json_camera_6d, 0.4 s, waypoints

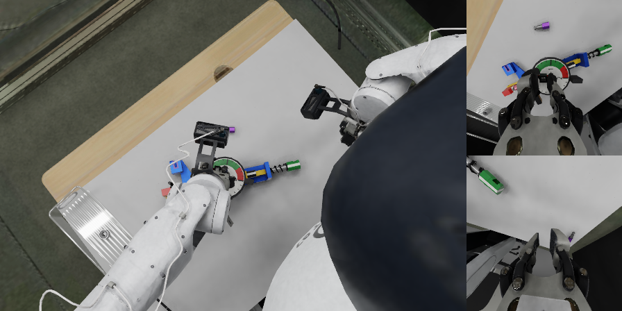R 270 -45 1014, -4 31 95, 51 -81 28, 21. L -36 33 973, 9 -24 97, 98 17 -5, 14. Camera 1082, 0 -18 -98
{"right": {"position": [0.270, -0.045, 1.014], "rotation": [-0.859, -0.495, 0.127, 0.510, -0.812, 0.285], "gripper": 0.021}, "left": {"position": [-0.036, 0.033, 0.973], "rotation": [0.151, -0.956, -0.251, 0.984, 0.170, -0.055], "gripper": 0.014}}

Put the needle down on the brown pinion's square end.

{"right": {"position": [0.319, -0.064, 1.034], "rotation": [-0.822, -0.546, 0.164, 0.569, -0.767, 0.297], "gripper": 0.021}, "left": {"position": [-0.021, 0.048, 0.969], "rotation": [0.154, -0.957, -0.246, 0.983, 0.174, -0.061], "gripper": 0.000}}
